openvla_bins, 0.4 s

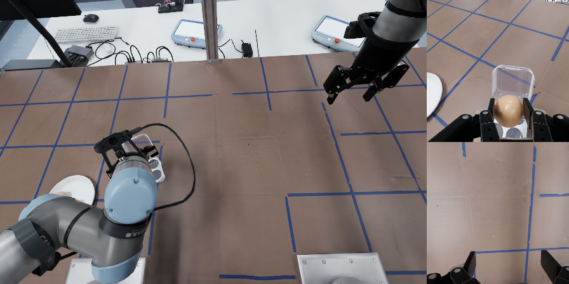R 353 -109 474, 11 54 84, 99 -5 -9, 87. L -248 41 557, -40 -15 91, 83 -49 28, 41. Camera 694, -5 -41 -91

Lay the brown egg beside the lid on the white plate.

128 128 128 128 128 128 255 92 128 151 77 115 153 90
